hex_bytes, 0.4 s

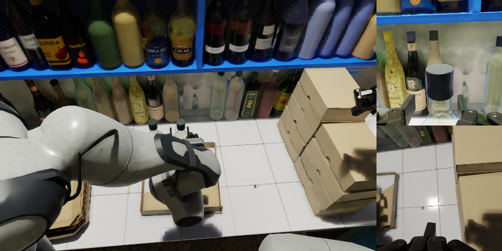R 432 481 448, -14 94 30, 99 14 2, 0. L -31 714 569, -8 17 98, 100 0 8, 56. Camera 962, 0 77 64, 100 0 0

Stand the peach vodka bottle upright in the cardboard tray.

800800800800800800FF57F77FE7DD8008008005BF
